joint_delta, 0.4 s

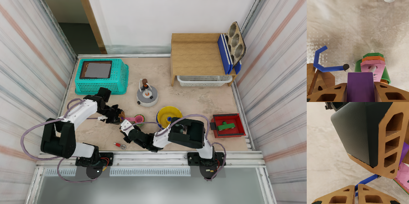R joints 79 115 46 43 24 9, 163 155 49, 56 73 -40, 80 -60 3, 0. L joints -14 80 45 -49 33 -100, 209 158 70, -4 -55 -83, 100 -9 1, 21. Camera -168 -28 960, 48 1 -88, 0 -100 -1

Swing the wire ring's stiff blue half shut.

R500463481508488498500 L496502504491512494479
